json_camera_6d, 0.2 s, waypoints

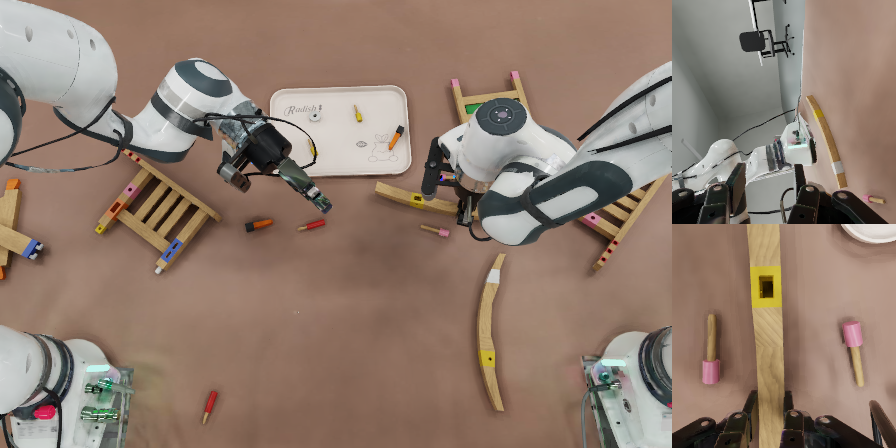R 263 -29 1085, 7 36 93, 24 -91 33, 21. L -21 -36 930, 71 69 -12, 6 11 99, 40. Camera 1034, -2 -35 -94
{"right": {"position": [0.263, -0.029, 1.085], "rotation": [-0.967, -0.202, 0.156, 0.244, -0.911, 0.334], "gripper": 0.021}, "left": {"position": [-0.021, -0.036, 0.930], "rotation": [-0.701, 0.712, -0.040, 0.058, 0.114, 0.992], "gripper": 0.040}}

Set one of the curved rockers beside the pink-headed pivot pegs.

{"right": {"position": [0.264, -0.028, 1.083], "rotation": [-0.968, -0.196, 0.154, 0.237, -0.912, 0.334], "gripper": 0.037}, "left": {"position": [-0.021, -0.036, 0.930], "rotation": [-0.701, 0.712, -0.040, 0.058, 0.112, 0.992], "gripper": 0.040}}
